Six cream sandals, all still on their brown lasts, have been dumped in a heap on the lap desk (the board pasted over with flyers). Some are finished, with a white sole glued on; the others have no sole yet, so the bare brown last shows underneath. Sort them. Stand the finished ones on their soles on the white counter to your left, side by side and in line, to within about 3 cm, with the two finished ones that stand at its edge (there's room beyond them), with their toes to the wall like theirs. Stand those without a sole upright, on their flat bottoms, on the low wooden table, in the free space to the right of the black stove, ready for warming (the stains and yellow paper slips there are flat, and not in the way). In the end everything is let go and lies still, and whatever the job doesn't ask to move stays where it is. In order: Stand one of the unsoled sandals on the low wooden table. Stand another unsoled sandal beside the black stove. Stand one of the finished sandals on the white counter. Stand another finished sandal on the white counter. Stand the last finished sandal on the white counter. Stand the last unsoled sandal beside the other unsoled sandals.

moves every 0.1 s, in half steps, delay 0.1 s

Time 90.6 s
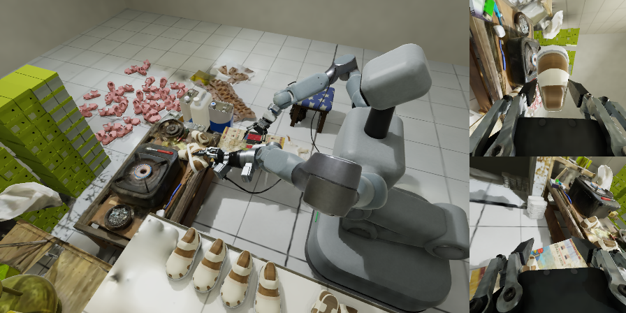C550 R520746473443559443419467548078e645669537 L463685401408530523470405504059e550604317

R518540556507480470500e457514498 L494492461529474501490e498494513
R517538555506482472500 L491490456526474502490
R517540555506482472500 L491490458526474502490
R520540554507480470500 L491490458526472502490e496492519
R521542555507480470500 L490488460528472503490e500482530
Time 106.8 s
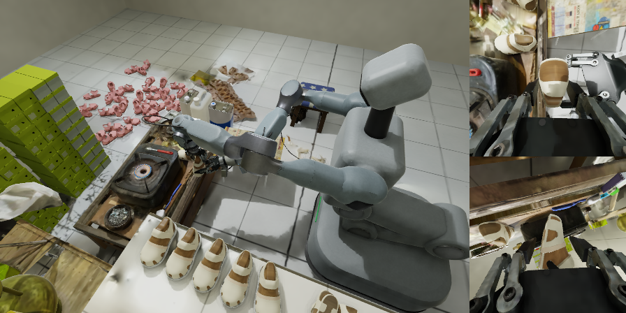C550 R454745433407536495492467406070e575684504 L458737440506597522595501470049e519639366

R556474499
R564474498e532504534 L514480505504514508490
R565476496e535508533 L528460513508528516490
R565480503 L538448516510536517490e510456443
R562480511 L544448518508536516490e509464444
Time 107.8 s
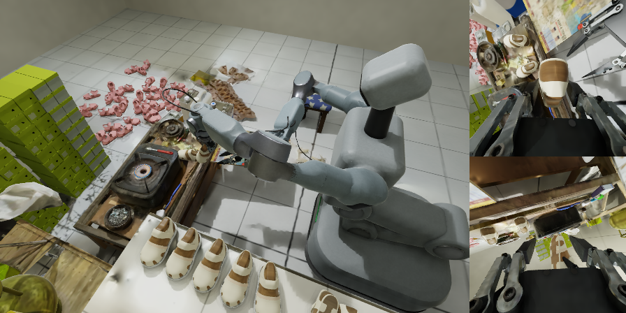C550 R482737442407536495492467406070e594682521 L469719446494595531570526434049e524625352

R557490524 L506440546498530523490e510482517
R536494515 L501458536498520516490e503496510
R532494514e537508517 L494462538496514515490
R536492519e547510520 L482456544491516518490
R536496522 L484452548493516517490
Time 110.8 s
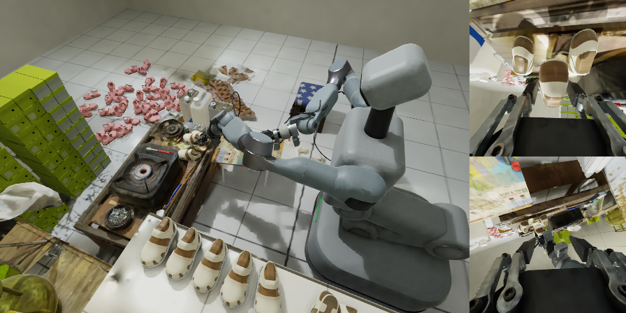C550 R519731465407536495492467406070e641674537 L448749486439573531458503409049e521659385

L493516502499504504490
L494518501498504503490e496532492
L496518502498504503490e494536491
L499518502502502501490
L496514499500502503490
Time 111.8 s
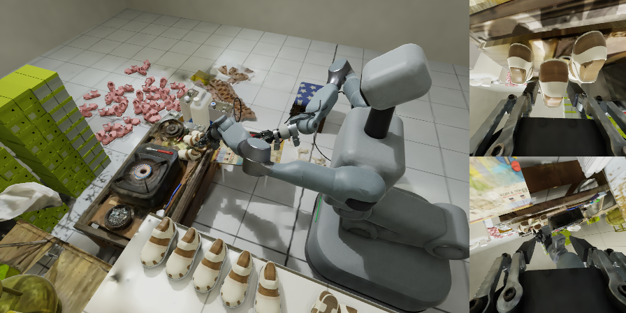C550 R519731465407536495493467406070e641674537 L447754487437571533454500411049e520666384

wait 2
L496522502499504504490
L494542505497508508490
L500550500496506505490
L503536500e502540497
L498520499e499536492
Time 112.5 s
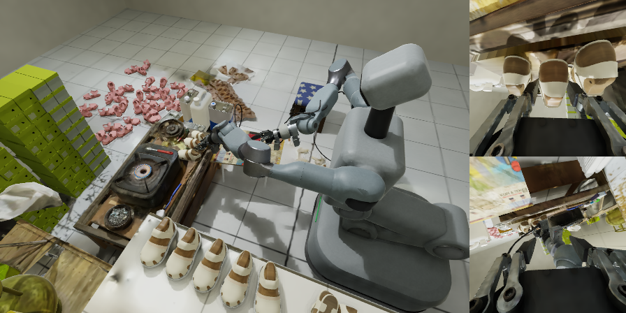C550 R519731465407536495493467406070e641674537 L446761488436568535450497413049e521670385

L503518500
L500506500500500500514
L500500500500500500511
L502500501500500500509
L503500502
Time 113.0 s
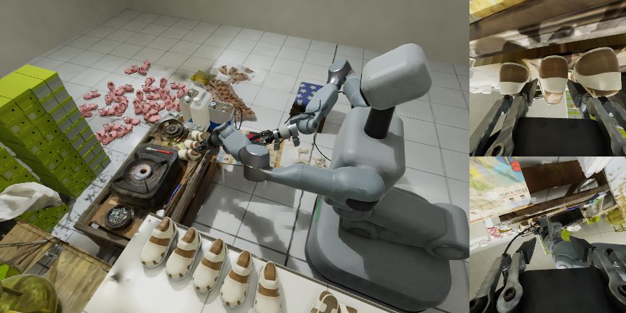C550 R519731465407536495493467406070e641674537 L445764488436568534450497413058e521674384

hold
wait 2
L506490499
L510480497
L512458494e487490470
L517444490e486486462
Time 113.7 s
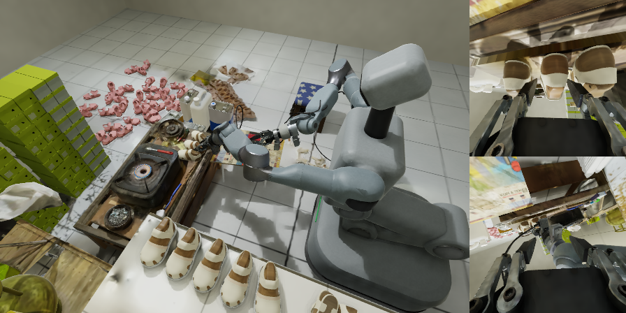C550 R519731465407536495493467406070e641674537 L447761487435568534450496413059e520672383

L526434492
L533428492
L536422489501502498522
L537420487501502498522e489472457
L524450495500502500515e493490472
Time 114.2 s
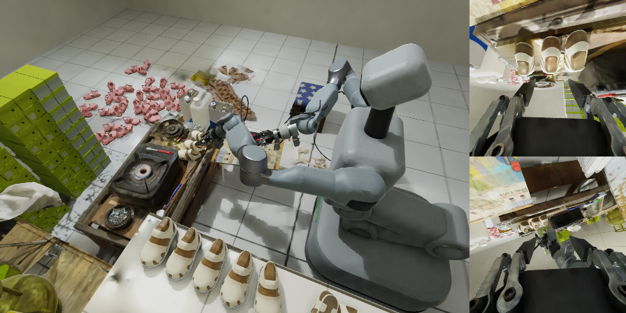C550 R519731465407536495493467406070e641674537 L452744483436569534451497413071e517665374

L512484504
L503502500
hold
hold
hold
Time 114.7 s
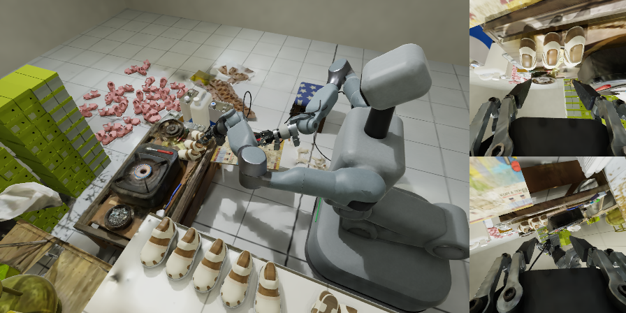C550 R519731465407536495493467406070e641674537 L454739483436568534450497413080e517664371

hold
hold
hold
hold
hold
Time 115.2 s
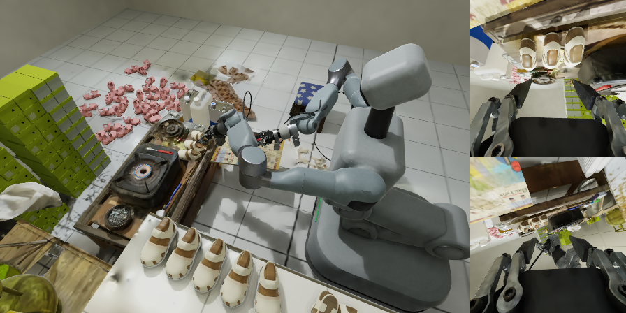C550 R519731465407536495493467406070e641674537 L455740483436568534450497413080e517664371

hold
hold
hold
hold
hold
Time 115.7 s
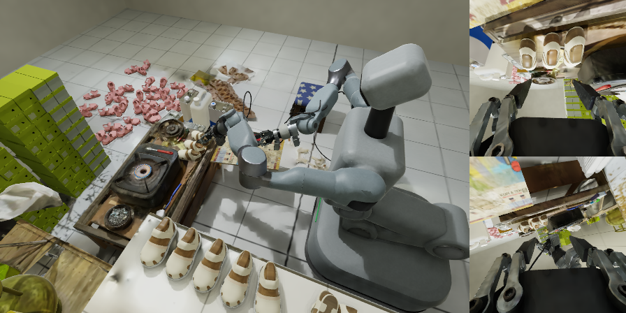C550 R519731465407536495493467406070e641674537 L455740483436569534450497413080e517664371

done
